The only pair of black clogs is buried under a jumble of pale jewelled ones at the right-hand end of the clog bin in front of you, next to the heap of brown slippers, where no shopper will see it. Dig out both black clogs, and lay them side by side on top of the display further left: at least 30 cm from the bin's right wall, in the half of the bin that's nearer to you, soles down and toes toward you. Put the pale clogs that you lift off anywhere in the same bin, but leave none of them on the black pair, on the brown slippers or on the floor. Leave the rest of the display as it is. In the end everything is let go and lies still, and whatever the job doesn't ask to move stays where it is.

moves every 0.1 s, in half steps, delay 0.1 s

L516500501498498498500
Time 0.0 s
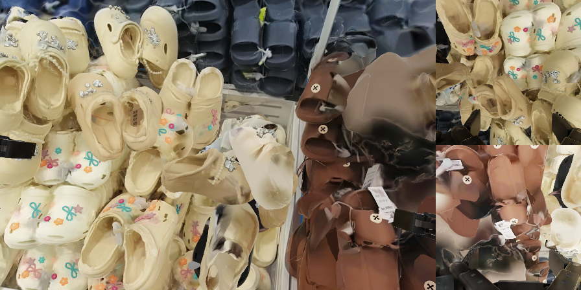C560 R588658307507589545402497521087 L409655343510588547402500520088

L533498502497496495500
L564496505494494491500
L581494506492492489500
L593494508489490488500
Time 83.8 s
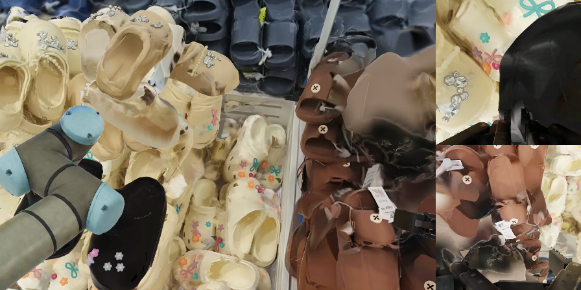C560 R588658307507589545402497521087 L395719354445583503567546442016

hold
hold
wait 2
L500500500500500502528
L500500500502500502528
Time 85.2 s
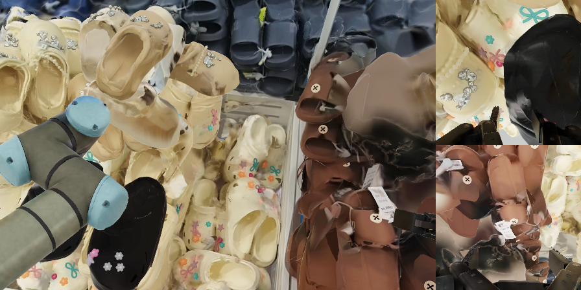C560 R588658307507589545402497521087 L400708354444583503567547442044

L527388472
L526380466
L521382463
L520388465
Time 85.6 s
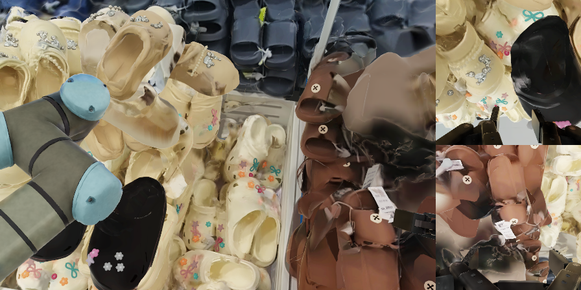C560 R588658307507589545402497521087 L405688349444583503567547442044

L515416474
L513436481
L506472491
L503486495
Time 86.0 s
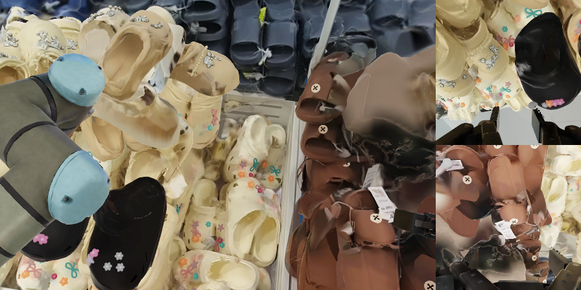C560 R588658307507589545402497521087 L408674344444583503567547442044

hold
hold
hold
hold
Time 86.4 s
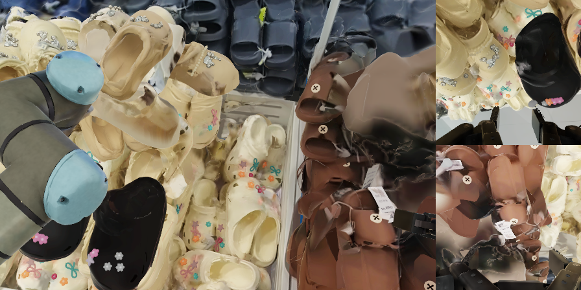C560 R588658307507589545402497521087 L408673344444583503567547442044

hold
hold
hold
hold
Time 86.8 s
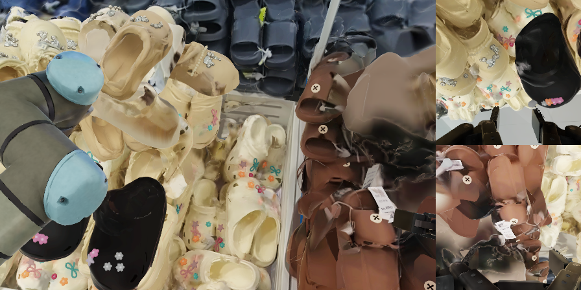C560 R588658307507589545402497521087 L408673344444583503567547442044

hold
hold
hold
hold
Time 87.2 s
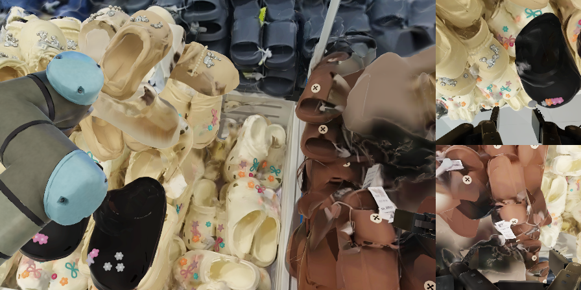C560 R588658307507589545402497521087 L408673344444583503567547442044

done
